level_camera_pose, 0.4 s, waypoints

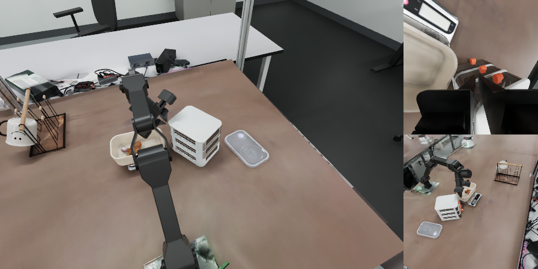R -144 600 606, 32 89 33, 58 -46 68, 5. Camera 736, 0 74 67, 100 0 0
R464650402532589533558454568005

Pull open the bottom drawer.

R463650397533590530551457574005
